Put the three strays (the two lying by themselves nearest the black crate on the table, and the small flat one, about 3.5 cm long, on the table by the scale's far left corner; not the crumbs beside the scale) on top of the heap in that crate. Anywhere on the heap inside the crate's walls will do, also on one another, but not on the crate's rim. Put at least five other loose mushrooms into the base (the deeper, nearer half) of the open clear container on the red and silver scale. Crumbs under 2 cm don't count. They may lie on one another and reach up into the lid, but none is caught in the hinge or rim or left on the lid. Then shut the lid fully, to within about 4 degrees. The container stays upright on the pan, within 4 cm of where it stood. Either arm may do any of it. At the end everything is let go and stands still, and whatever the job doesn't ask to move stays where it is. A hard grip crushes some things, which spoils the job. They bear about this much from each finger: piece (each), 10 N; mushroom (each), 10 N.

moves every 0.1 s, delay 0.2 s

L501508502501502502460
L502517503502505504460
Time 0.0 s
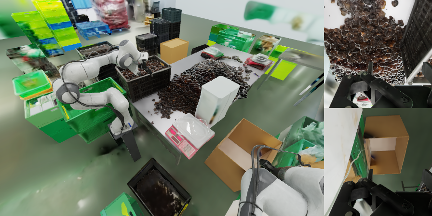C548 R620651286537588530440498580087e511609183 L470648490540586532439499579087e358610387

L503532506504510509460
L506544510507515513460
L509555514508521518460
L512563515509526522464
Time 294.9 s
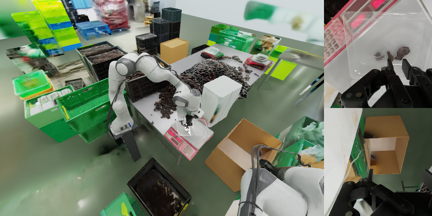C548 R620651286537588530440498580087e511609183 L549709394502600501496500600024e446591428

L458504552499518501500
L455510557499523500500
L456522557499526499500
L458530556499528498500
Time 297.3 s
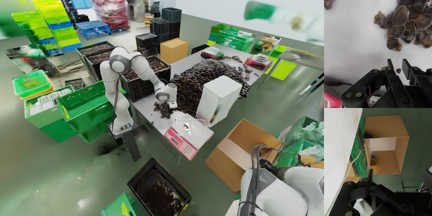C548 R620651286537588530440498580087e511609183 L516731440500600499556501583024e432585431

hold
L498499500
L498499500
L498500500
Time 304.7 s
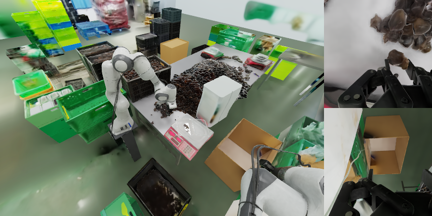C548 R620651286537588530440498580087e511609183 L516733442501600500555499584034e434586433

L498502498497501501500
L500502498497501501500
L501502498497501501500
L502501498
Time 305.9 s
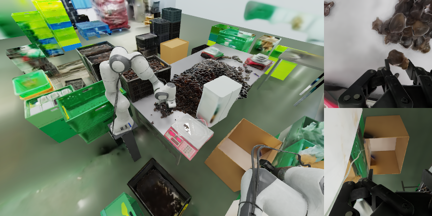C548 R620651286537588530440498580087e511609183 L514732442500600499556501583034e431585431

hold
hold
hold
hold
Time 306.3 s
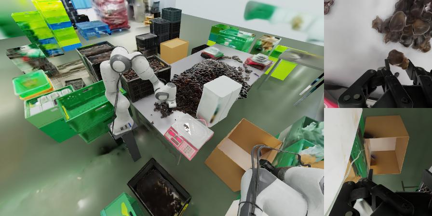C548 R620651286537588530440498580087e511609183 L515732442500600498556501583034e432585432

L500492497501499500500
L502485494501498500500
L505471488501495499500
L507458483501492499500
L510444474502488499500
L512434467503485499500
L516437455504481499500
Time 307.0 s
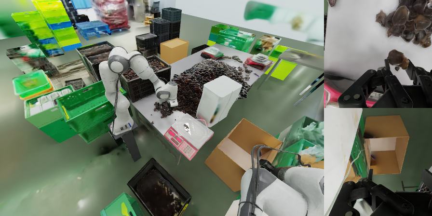C548 R620651286537588530440498580087e511609183 L517728440500600496552503585034e430585430

L519443447504479499500
L522460440503477499500
L524475438502477500500
L525488440501478500500
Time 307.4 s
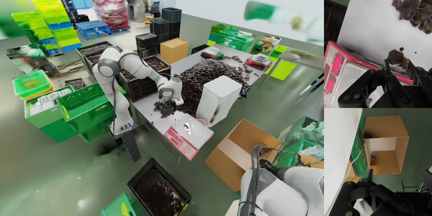C548 R620651286537588530440498580087e511609183 L523709426501600498537502593034e422583419

L527496443501479501500
L528502447500481501500
L529504449499483501500
L528505452499486501500
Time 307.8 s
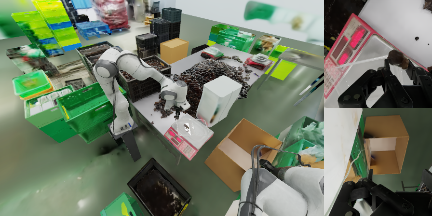C548 R620651286537588530440498580087e511609183 L530703407502600500517499599034e424583418

L526505454499487501500
L524507459499490501500
L522510462499491500500
L517519472500494500500
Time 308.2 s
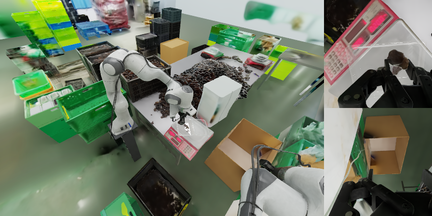C548 R620651286537588530440498580087e511609183 L536704394501600500504500600034e433586423

L512527480500496500500
L508531489
L508532493
L509528494
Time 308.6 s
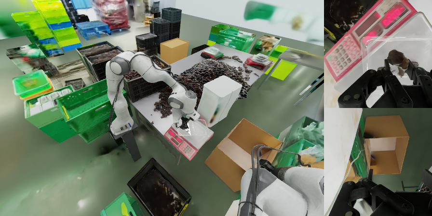C548 R620651286537588530440498580087e511609183 L539708387500600500499500600034e441589427

L509524494499499497500
L509518493500499497500
L509514493500499496500
L509509493500499496500
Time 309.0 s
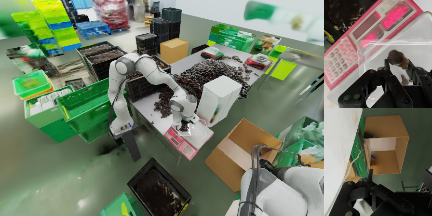C548 R620651286537588530440498580087e511609183 L539716387497600500498500600034e447592429

L508505493500499496500
L508503494500499496500
L508502495500499495500
L508502495500499495500
